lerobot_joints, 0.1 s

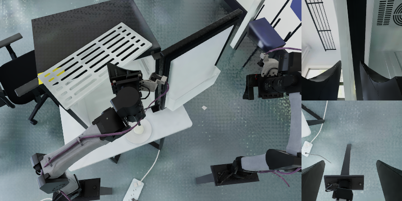R joints -12 85 110 -86 -6 -9, 278 -447 312, 48 0 -88, -2 -100 -1, 87. L joints -63 101 112 -4 -74 100, 331 133 503, 98 18 3, 2 7 -100, 31. Camera -46 41 965, 46 -5 -88, -10 -99 0
{"right_j1.pos": -11.6, "right_j2.pos": 85.5, "right_j3.pos": 110.0, "right_j4.pos": -86.3, "right_j5.pos": -5.7, "right_j6.pos": -9.3, "right_grip.pos": 100, "left_j1.pos": -63.0, "left_j2.pos": 101.3, "left_j3.pos": 111.9, "left_j4.pos": -4.3, "left_j5.pos": -73.6, "left_j6.pos": 100.0, "left_grip.pos": 35}

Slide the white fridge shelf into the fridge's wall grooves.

{"right_j1.pos": -11.6, "right_j2.pos": 85.5, "right_j3.pos": 110.0, "right_j4.pos": -86.3, "right_j5.pos": -5.7, "right_j6.pos": -9.3, "right_grip.pos": 100, "left_j1.pos": -61.9, "left_j2.pos": 99.0, "left_j3.pos": 110.4, "left_j4.pos": -4.6, "left_j5.pos": -70.6, "left_j6.pos": 98.7, "left_grip.pos": 33}
